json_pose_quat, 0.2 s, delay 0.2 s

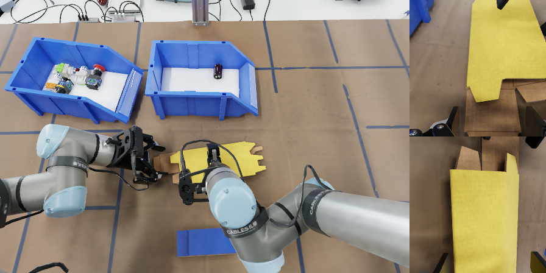R 411 -25 41, 52 7 -85, 84 12 52, 88. L 440 115 18, 11 -70 -71, -99 -15 0, 77. Camera 152 2 771, 44 -1 -90, -2 -100 0
{"right": {"position": [0.411, -0.025, 0.041], "rotation": [0.180, 0.631, 0.726, 0.204], "gripper": 0.088}, "left": {"position": [0.440, 0.115, 0.018], "rotation": [0.249, 0.698, -0.604, 0.292], "gripper": 0.077}}

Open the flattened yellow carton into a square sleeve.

{"right": {"position": [0.413, -0.025, 0.041], "rotation": [0.180, 0.631, 0.726, 0.205]}, "left": {"position": [0.439, 0.114, 0.012], "rotation": [0.250, 0.698, -0.605, 0.292]}}
